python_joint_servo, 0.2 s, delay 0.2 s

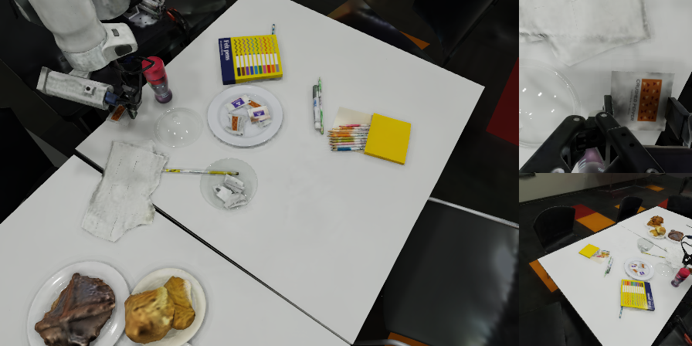R joints -69 15 28 -157 -36 169 -119, 320 -202 57, 0 -1 -100, -92 -38 0, 54. Camera 900 -372 716, -30 35 -89, 75 66 0
arm.servo_j([-1.197, 0.267, 0.494, -2.734, -0.629, 2.950, -2.078])
arm.gripper.move(0.054)

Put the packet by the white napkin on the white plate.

arm.servo_j([-1.396, 0.137, 0.820, -2.752, -0.276, 2.846, -2.258])
arm.gripper.move(0.039)
